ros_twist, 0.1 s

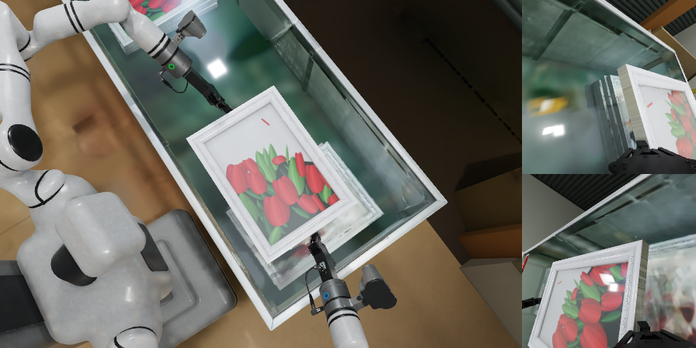R 392 -186 18, 31 71 -64, 18 -70 -69, 0. L 392 187 16, 30 -71 -64, -19 -70 69, 0. Camera 254 -167 919, 12 19 -97, 83 -55 0

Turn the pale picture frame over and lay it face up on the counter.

right_twist: {linear: {x: 0.008, y: -0.017, z: -0.010}, angular: {x: -0.05, y: -0.01, z: -0.04}}
right_gripper: {position: 0.000}
left_twist: {linear: {x: 0.006, y: 0.018, z: -0.008}, angular: {x: 0.06, y: -0.02, z: 0.03}}
left_gripper: {position: 0.000}
